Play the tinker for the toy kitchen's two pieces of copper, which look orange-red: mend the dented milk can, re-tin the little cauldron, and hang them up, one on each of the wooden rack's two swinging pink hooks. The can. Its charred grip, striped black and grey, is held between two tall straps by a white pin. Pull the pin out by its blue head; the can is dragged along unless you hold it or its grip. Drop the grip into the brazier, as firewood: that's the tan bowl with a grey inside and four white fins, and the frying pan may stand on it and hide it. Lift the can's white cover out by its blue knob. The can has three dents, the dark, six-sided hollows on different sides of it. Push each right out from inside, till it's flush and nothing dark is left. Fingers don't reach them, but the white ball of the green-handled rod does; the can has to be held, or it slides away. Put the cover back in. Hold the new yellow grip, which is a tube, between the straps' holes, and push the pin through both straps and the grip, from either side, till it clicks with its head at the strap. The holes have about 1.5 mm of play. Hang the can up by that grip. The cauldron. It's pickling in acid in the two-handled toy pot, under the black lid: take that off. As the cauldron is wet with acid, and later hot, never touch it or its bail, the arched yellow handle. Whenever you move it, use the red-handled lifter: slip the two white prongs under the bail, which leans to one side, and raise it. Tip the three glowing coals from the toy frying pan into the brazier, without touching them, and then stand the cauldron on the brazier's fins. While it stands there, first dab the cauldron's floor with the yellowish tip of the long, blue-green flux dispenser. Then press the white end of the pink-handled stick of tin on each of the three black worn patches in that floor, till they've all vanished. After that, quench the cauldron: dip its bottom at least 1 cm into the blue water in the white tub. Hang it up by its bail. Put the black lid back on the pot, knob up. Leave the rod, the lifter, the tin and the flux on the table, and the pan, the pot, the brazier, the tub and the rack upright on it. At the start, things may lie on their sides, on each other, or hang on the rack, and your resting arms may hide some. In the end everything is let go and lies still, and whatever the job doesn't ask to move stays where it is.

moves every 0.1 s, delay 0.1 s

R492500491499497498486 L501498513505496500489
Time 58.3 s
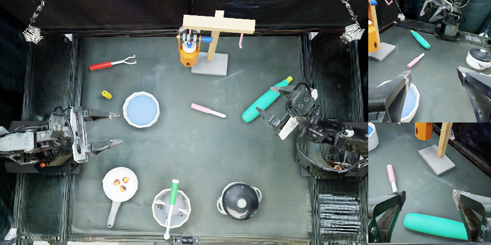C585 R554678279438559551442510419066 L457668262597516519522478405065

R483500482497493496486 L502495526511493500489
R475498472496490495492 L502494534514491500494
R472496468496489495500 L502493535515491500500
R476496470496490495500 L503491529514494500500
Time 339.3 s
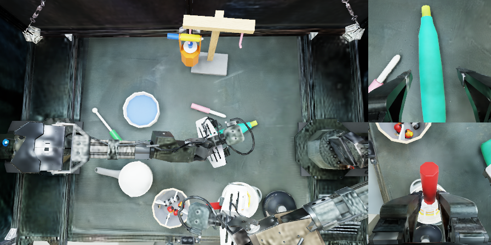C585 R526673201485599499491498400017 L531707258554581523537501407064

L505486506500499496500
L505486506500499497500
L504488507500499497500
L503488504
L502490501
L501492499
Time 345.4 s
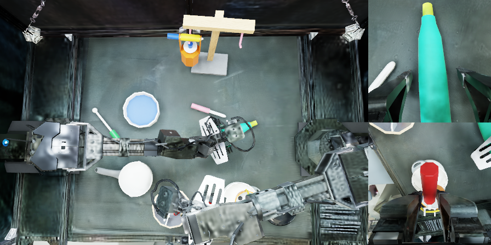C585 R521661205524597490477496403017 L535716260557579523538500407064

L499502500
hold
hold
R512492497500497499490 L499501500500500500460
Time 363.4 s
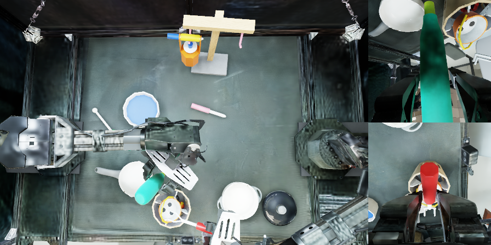C585 R511666201470595509516496599017 L473669219454573450575502434041

L496502502499499504490
L496501502498499503490
L496502502499499503490
L498501502
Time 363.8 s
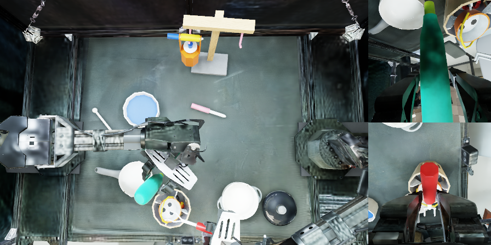C585 R511666201470595509516496599017 L472669219453572449576503435041

hold
hold
hold
hold
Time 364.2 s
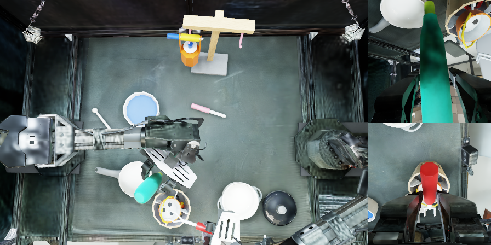C585 R511666201470595509516496599017 L472668220452571448576504435041

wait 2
R502507504494501497490
R504513507488501495490
R504518510486501495490
R503516512486502496490
R501516506490501498490
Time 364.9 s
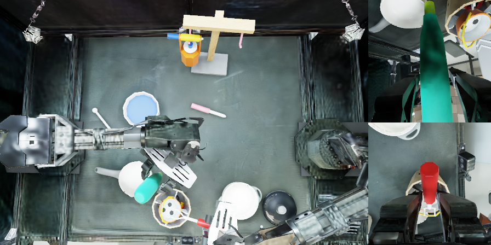C585 R512672202476597497516507598017 L472668220452571448576504435041

R498515502493501499490
R497512500496501500490
R497512500497501500490
R499510501
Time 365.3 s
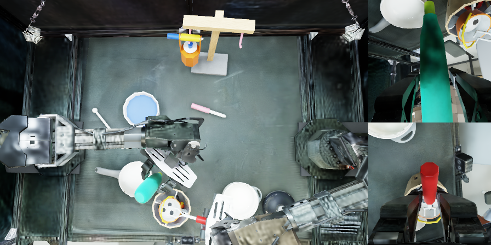C585 R511676203476597489517515597017 L472669220452571448576504435041

R500507501
R497505504
R496504504
R493502505
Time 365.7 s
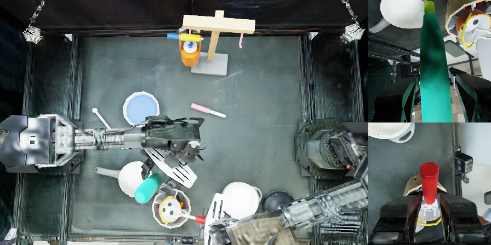C585 R510678203477597488517516597017 L472669220452571448576504435041

R490499504
R489498504
R489497504
R493499503
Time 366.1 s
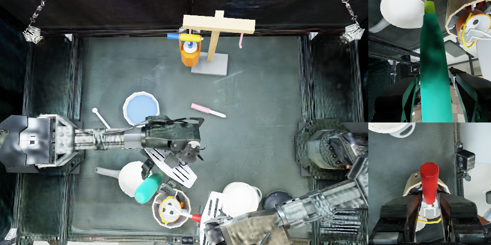C585 R508678204477597488517516597017 L472669220452571448576504435041

R493497504
R493497503
R493497503
R493496504
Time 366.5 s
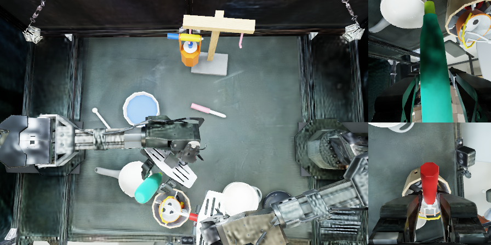C585 R506677204477597488517516597017 L472669220452571448576504435041

R494497504
R495496504
R496497503
R497499502
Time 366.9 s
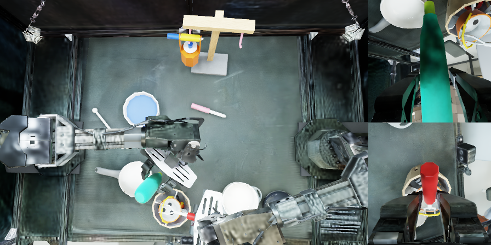C585 R504676205477597488517516597017 L472669220452571448576504435041

R498499501
R498500502
R498499502
R498500502
hold
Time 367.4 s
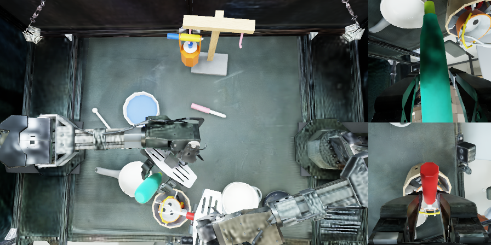C585 R504676205477597488517516597017 L472669220452571448576504435041

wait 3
R501497499
R502495497502500501490
R504494496504500501490
R507493494505500502490
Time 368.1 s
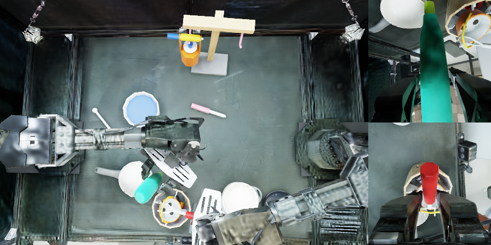C585 R504675206477597490518515597017 L472669220452571448576504435041

R509493490505499502490
R510492490506499503490
R510491491506499503490
R511492492506499503490
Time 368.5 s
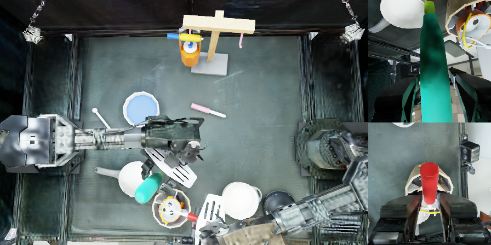C585 R505674205475597496518508598017 L472669220452571448576504435041

R511492492506499503490
R511492493506499503490
R511492495506500502490
R511490495505500502490
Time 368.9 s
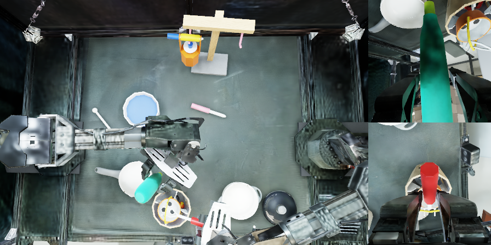C585 R508672202473596503518502598017 L472669220452571448576504435041

R510487496504499502490
R508484496503499502490
R505486497502500502490
R503488496
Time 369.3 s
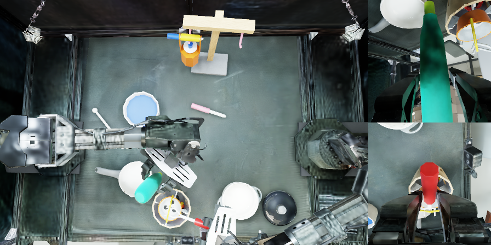C585 R510670202473596508518497598017 L472669220452571448576504435041

R503491496
R502492497
R502492497
R502492497
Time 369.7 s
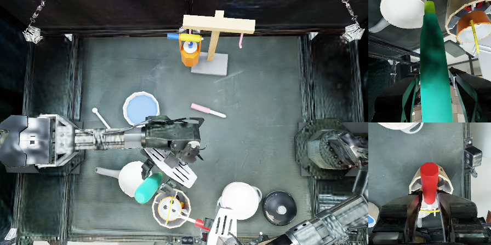C585 R510669202472596509518496598017 L472669220452571448576504435041

R502494497
R501497499
hold
hold
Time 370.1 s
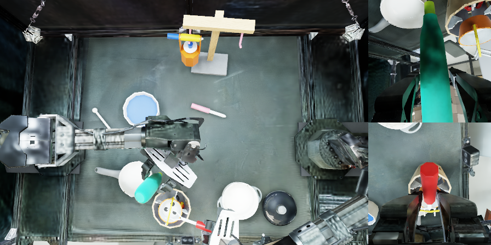C585 R511668201471595508518497598017 L472669220452571448576504435041

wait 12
R501505500501500501490
R501509500501499502490
R502513499501499503490
R503515500
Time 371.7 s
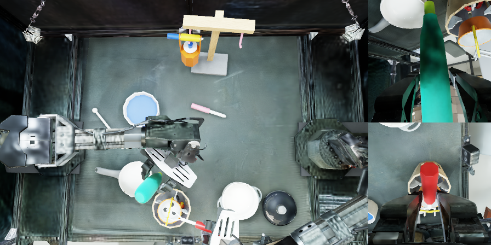C585 R510669201469595508518497598017 L472669220452571448576504435041

R503515501
R502514501
R501511501
R502510502
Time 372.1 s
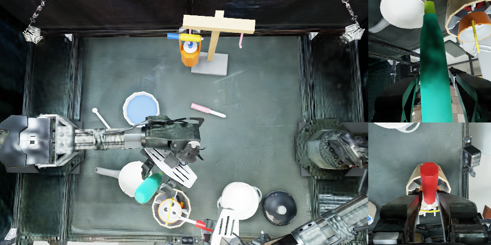C585 R511672201467594508517497598017 L472669220452571448576504435041

R505510502
R507508501
R509507500
R511506498
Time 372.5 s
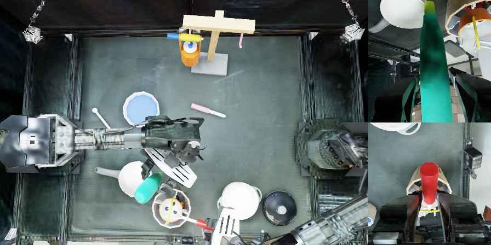C585 R512673201467594508517497598017 L472669220452571448576504435041

R510507499
R510507499
R511509499
R510509499
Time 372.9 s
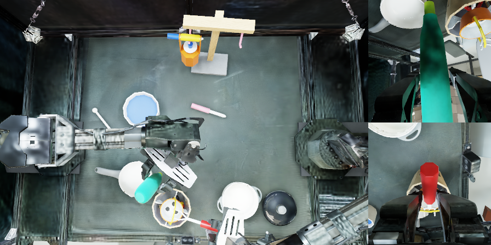C585 R514674200467594508517497598017 L472669220452571448576504435041

R510510500
R508511500
R507510500
R505511501
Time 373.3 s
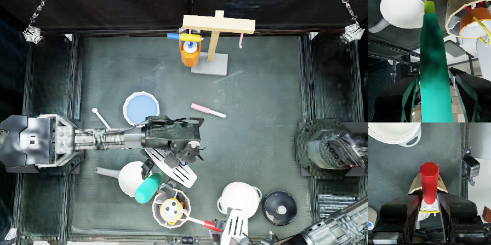C585 R517675199467594508517498598017 L472669220452571448576504435041

R506512500
R505512501
R504509502
R503507502
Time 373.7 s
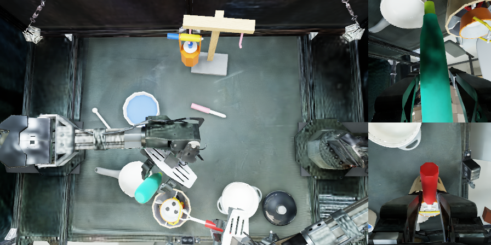C585 R517677199466594508517498598017 L472669220452571448576504435041

R503506502
R503506501
R502505501
R501503501
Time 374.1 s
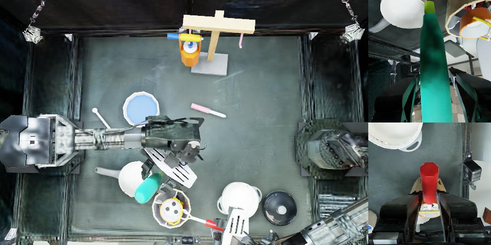C585 R518678199467594508517497598017 L472669220452571448576504435041

R501503501
R501503500
hold
hold
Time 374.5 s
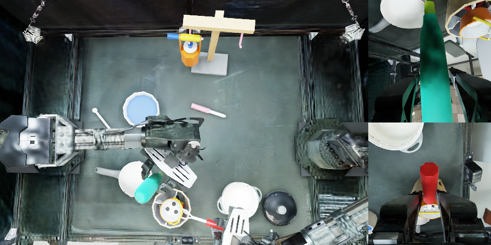C585 R518678200467594509517497598017 L472669220452571448576504435041

hold
L502493491498500497490
L505486481496500494490
L508475469493500490490
L508465459492501486490
L506458454491502485490
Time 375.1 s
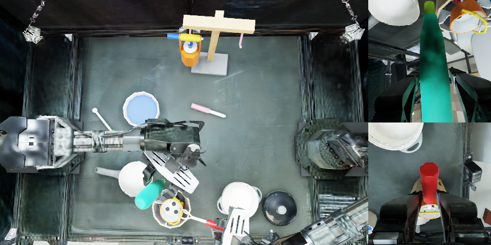C585 R518678199467594509517497598017 L474665214457571444577497436041

L504455454490502485490
L501471462491502488490
L500487470492502490490
L499496481495501493490
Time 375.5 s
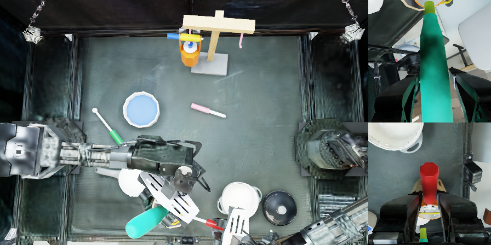C585 R518679199467594509517497598017 L476656200466570438574480436041

L498501489497500496490
L497503494498501497490
L498505496
L498503496
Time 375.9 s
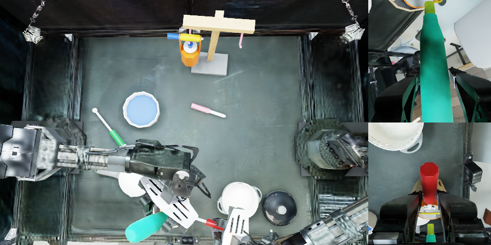C585 R518679199467594509517497598017 L477658198468569436573475437041

L498503496
L498504497
L498505497
L498503497
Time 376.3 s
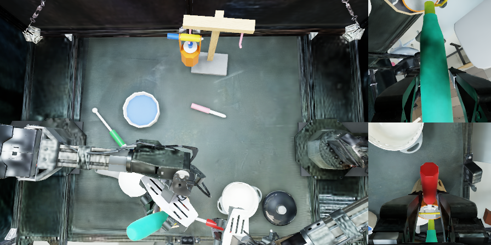C585 R518679199467594509517497598017 L477661197468569435573475437041

L498500497
L498498497
L498497497
L498498496
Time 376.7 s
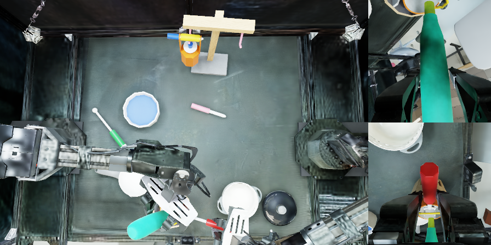C585 R518679199468594509517497598017 L477662197468569435573474437041

L498498496
L498497497
L498497498
L499497500
hold
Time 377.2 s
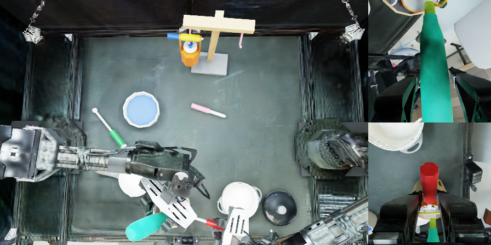C585 R518679199468594509517497598017 L476661197468569435572474436041

hold
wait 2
L502506498
L502513495
L502519496
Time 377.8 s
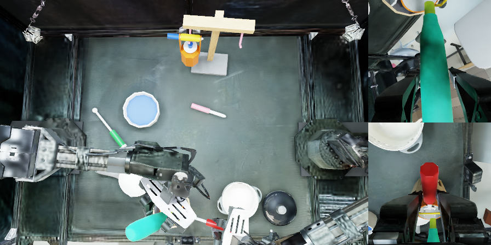C585 R518679199468594509517497598017 L476662196469570435572473437041

L501522497
L501517499
L501515500
L501514500
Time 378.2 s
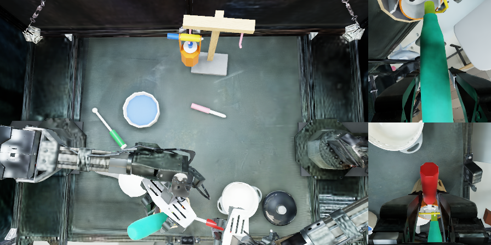C585 R518679199468594509517497598017 L476666196470570435572472437041

L501513500
L501510499
L501510500
L501512500
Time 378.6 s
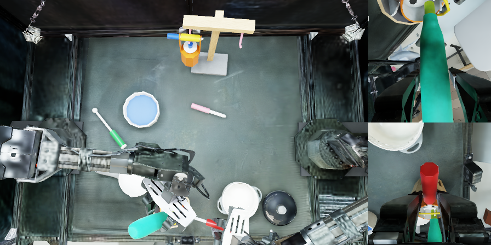C585 R518679199468594509517497598017 L476667196470570435572472437041

L500515500
L500516500
L501515499
L500516500
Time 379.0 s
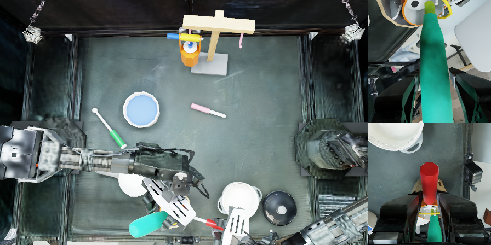C585 R518679199468594509517497598017 L476669196470570435572472437041

L500515501
L499516502
L500513502
L500510501
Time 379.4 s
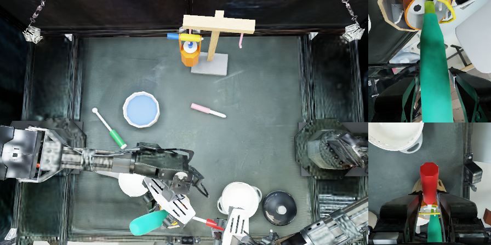C585 R518679199468594509517497598017 L476672196470570435572472436041

L501508501
L501508501
L501507501
L500507501
L501506501
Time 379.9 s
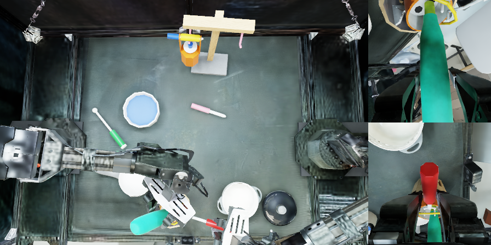C585 R518679199468594509517497598017 L476673196470570435572472436041

L501506501
L500505501
L500505501
L500505501
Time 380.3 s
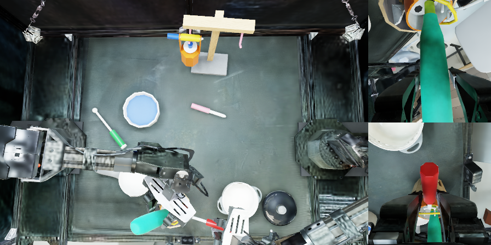C585 R518679199468594509517497598017 L476673196469569434572472437041

L501505501
L500506501
L501505501
L500506501
L500505501
L501505501
L500505501
L501497500
L501490499
L502481499
L502473499
L501466498
L501461498
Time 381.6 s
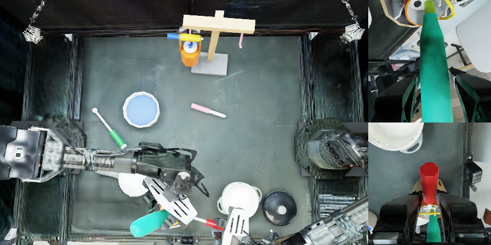C585 R518679199468594509517497598017 L476668196468569435573475436041

L502451499499499497490
L503442499500499496490
L513463506504497492490
L523490512508495488490
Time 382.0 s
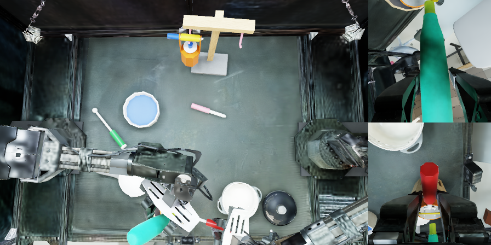C585 R518679199468594509517497598017 L478656196469570436574475437041

L524504514509494488490
L526512517509494489490
L528517520510494489490
L528517521510494489490
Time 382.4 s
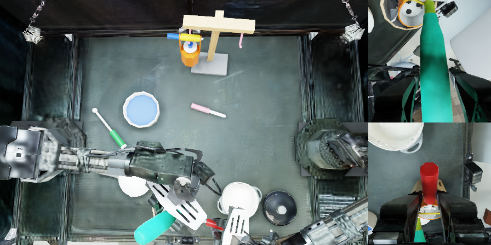C585 R518679199468594509517497598017 L485660200480580443574474438041

L529517525510495488490
L529518526511496488490
L527517526511495489490
L526517528511496489490
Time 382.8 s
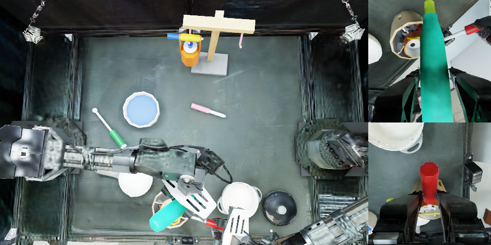C585 R518679199468594509517497598017 L495668208493588453574473438041

L526517529512497489490
L524517529512497490490
L524517531512497490490
L525516533512498489490
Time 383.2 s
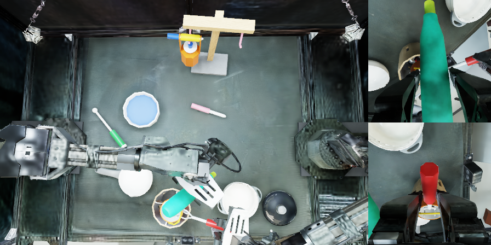C585 R518679199468594509517497598017 L503675216505594466572473436041

L524515531512498489490
L524515533512499489490
L524515534513500489490
L522513532512500490490
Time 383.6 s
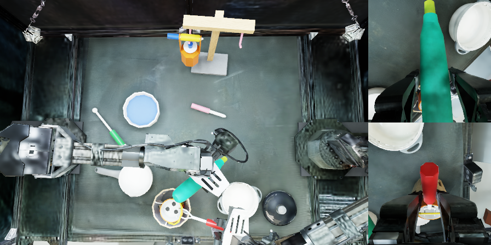C585 R518679199468594509517497598017 L511683226516597479570474433041

L522513533513501490490
L523514535514502489490
L520511531513502490490
L520511532514503490490
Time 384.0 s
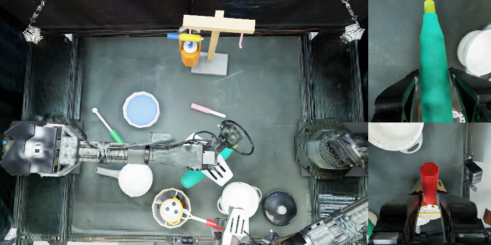C585 R518679199468594509517497598017 L518690237526596494565477428041

L522513533515505489490
L518509528512504491490
L518508529513505490490
L520510531515508489490
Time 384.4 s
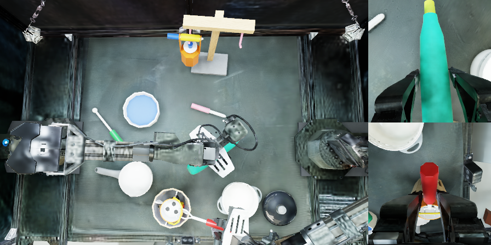C585 R518679199468594509517497598017 L524696246535593506559483421041

L522511531517511488490
L522511530517512488490
L519515525515511489490
L516517519512510491490
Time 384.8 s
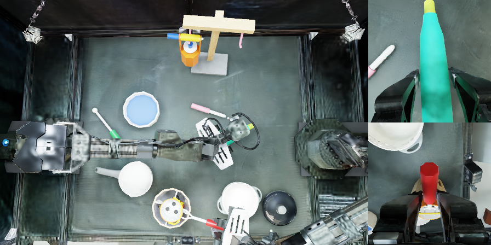C585 R518679199468594509517497598017 L531703255547586517547492412041

L512515514510509493490
L509512510506505495490
L506509506503502497490
L504506505
